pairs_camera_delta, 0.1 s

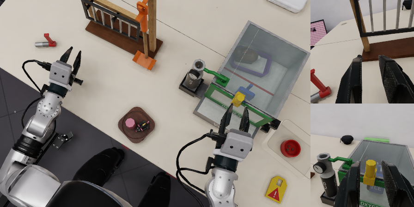R 183 15 636, 29 -93 24, 96 27 -11, 27. L -228 -144 816, 31 -91 28, 92 36 17, 21. Camera 849, 0 -24 -97

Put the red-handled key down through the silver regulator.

R: position x=+0 y=+0 z=+0 rotation rx=+0.1 ry=+0.1 rz=-0.1 grip=+1 | L: position x=-31 y=-4 z=+17 rotation rx=-3.5 ry=+3.0 rz=-6.7 grip=+1
